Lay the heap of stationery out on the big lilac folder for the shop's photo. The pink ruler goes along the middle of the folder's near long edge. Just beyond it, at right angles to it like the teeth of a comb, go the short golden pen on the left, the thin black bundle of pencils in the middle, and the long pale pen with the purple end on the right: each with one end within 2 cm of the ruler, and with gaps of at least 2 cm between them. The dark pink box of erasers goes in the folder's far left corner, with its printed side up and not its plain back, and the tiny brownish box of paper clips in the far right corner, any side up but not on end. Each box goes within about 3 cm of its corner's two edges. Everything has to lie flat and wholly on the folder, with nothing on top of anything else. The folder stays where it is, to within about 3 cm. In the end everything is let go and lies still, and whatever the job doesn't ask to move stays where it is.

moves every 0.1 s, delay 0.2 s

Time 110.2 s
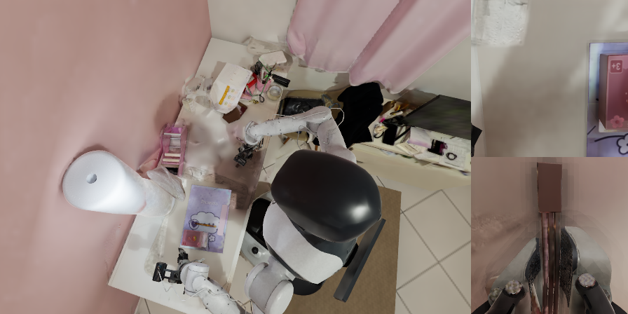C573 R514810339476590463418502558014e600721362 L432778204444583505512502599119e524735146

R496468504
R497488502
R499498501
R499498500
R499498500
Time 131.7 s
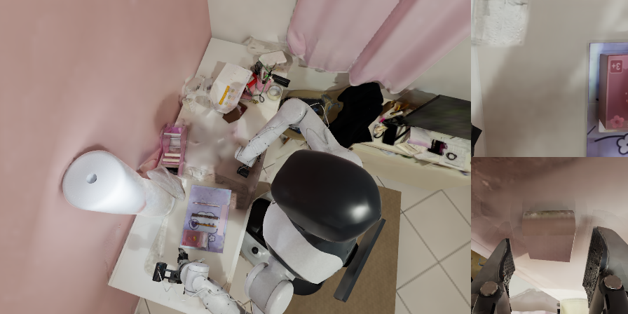C573 R528809347517594530414500551055e565698360 L432778204444583505512502599119e524735146

R501501499500500500472
R501501499500500500487
R501501500500500500487
R501501500500500499487
R501496500
R501490500
R499472500e502475503
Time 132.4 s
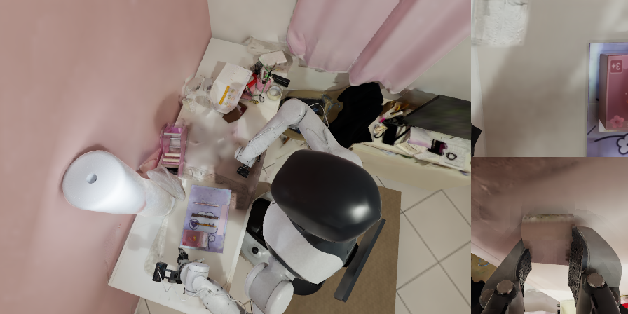C573 R528809347518594530414500551029e565697360 L432778204444583505512502599119e524735146

R498457501e505464504
R496468503
R497488503
hold
hold
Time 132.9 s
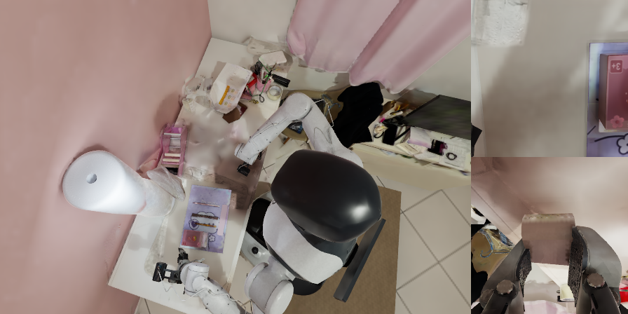C573 R528797347518594530414500551029e565689360 L432778204444583505512502599119e524735146

hold
R488498492502495504490
R477497484504490507490
R471497477503486508490
R470498476502485507490
R472498476501484505490e479493486
R472498476500482505490e480492486
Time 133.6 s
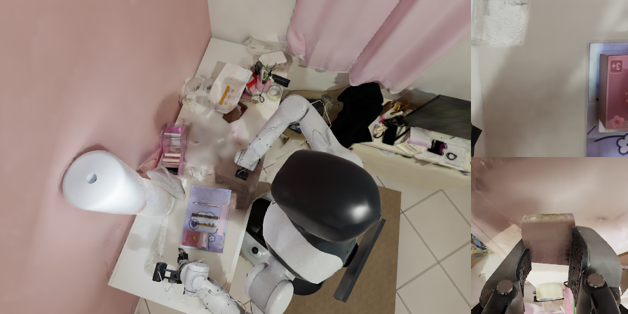C573 R518796341503593537407489535029e560688357 L432778204444583505512502599119e524735146

R472497480501481505490
R474498481501482504490
R475498480500481502490
R476498481500481502490
R475498483500482502490
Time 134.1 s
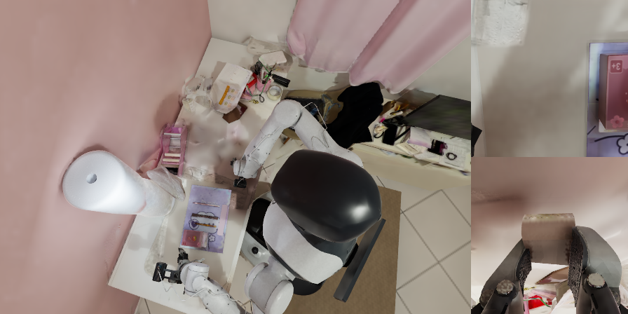C573 R504795330484593534402482502029e553686351 L432778204444583505512502599119e524735146

R477499483500481501490
R476498483501481500490
R477498483501481500490
R476498484501482500490
R478499485501482499490
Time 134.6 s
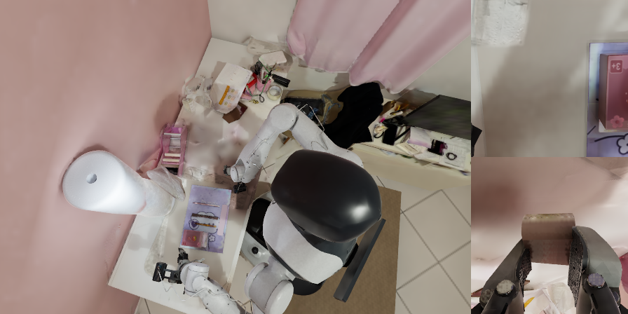C573 R491795321472592527407481468029e548685346 L432778204444583505512502599119e524735146

R477499484501481498490
R477499484502482498490
R476498484502482498490
R477499484502482498490
R476499485503482498490
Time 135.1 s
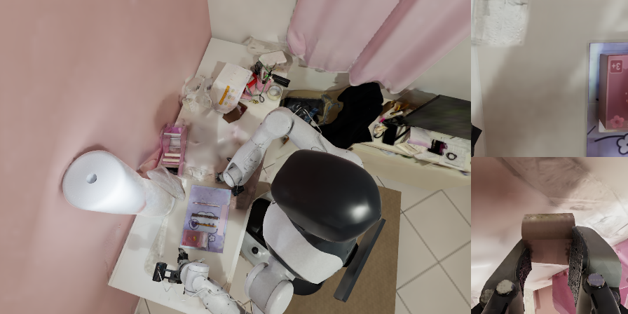C573 R480795312468593518423485438029e542683339 L432778204444583505512502599119e524735146

R476500483503482498490
R474499483504482498490e483493470
R474500483504482498490e484494469
R472499482504481499490
R471500481504482499490
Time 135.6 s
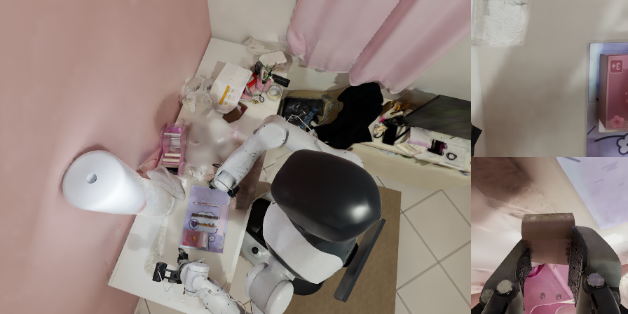C573 R467795303467594511447492416029e535682328 L432778204444583505512502599119e524735146

R470503482504483500490
R471508483504484500490e491521478
R475514488503487499490e493528483
R479517489501491499490
R486513494501494500490
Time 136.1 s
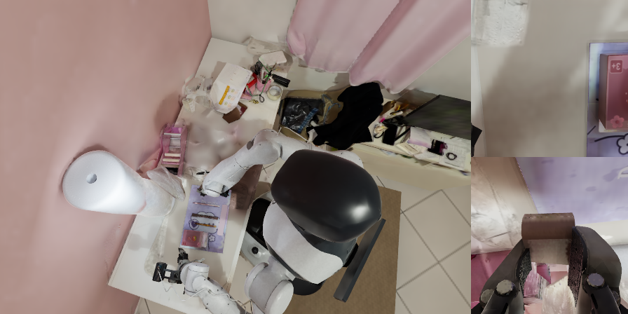C573 R452797295466594507475498403029e530687315 L432778204444583505512502599119e524735146

R490512498501496500490
R491512500e501523498
R493512499500498500490e502523500
R496509496
R496506497
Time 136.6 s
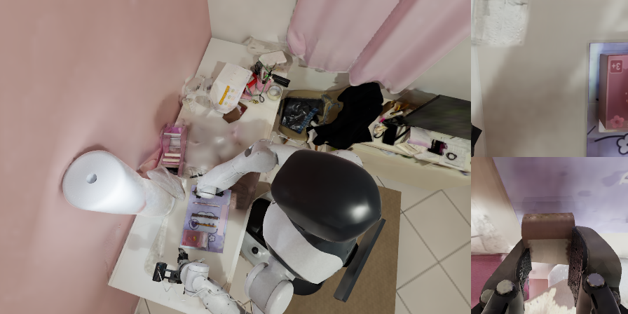C573 R446803294465594507482501402029e529697311 L432778204444583505512502599119e524735146

R496506498
R496507499e502516499
R497506499e503516500
R498506497
R498505498
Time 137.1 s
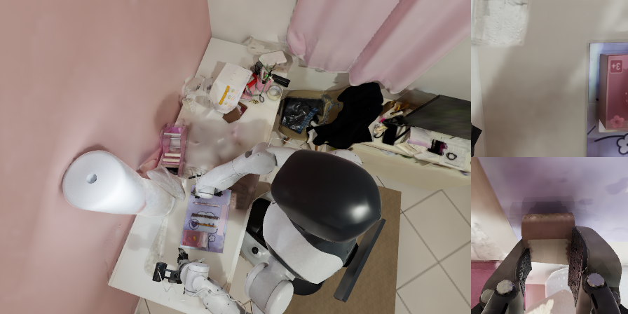C573 R444806294465594506483500402029e529703310 L432778204444583505512502599119e524735146

R498502498
hold
hold
hold
hold
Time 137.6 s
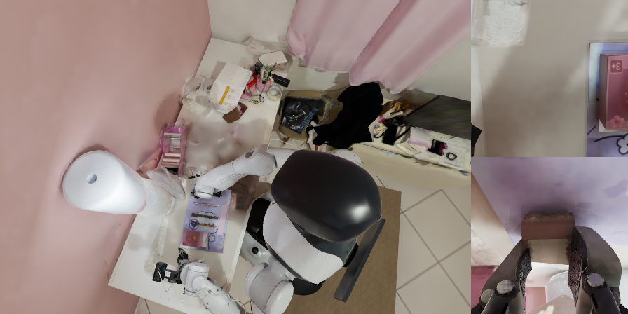C573 R444807294465594506482500402029e530705309 L432778204444583505512502599119e524735146

R501501499500500500514
R500501500500500500512
R500500500500500500508
hold
hold
hold
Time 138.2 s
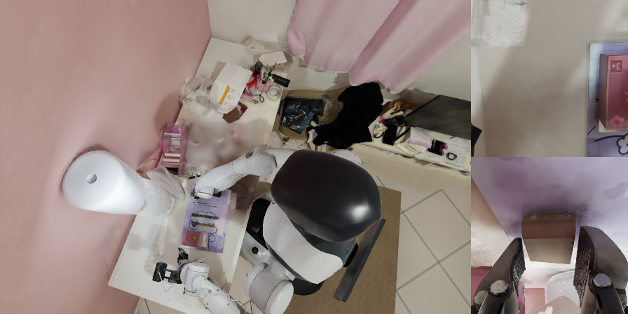C573 R444808293466594506482500402039e530703311 L432778204444583505512502599119e524735146

R502488500
R504476499
R508465508500500500514
R512461517500500500514
R513465523500500501534
R512470522500500501527e512475532
R513476522500500500540e513481529
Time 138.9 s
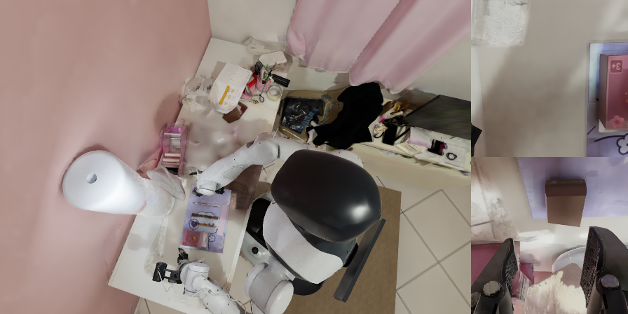C573 R449793299465594506482500402061e532691320 L432778204444583505512502599119e524735146

R512477522499500500529
R513478525500500500534
R513479526500500500521
R513480527500500500512
R513481528
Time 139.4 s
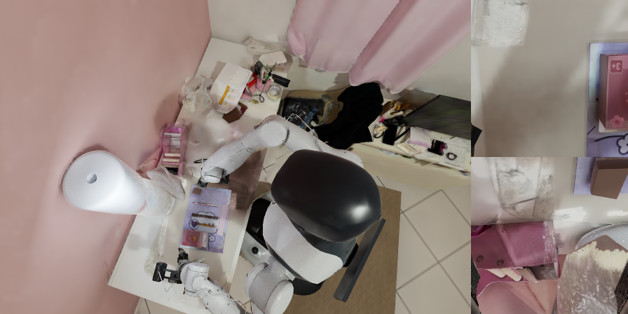C573 R456782311466594506482500402118e538680333 L432778204444583505512502599119e524735146

R508488518
R502496506
hold
hold
hold
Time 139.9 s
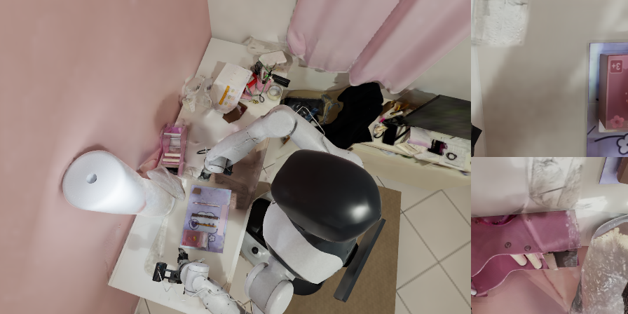C573 R459777318466594506482500402119e543675338 L432778204444583505512502599119e524735146

hold
hold
hold
hold
hold
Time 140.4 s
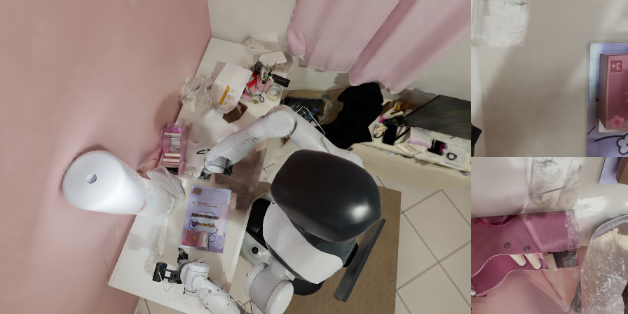C573 R459777318466594506482500402119e543675338 L432778204444583505512502599119e524735146

hold
hold
hold
hold
hold
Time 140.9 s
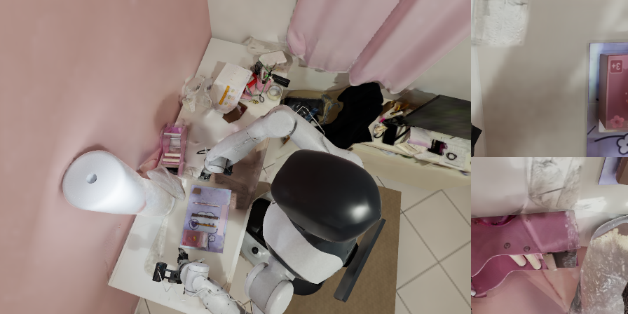C573 R459777318466594506482500402119e542675338 L432778204444583505512502599119e524735146

done
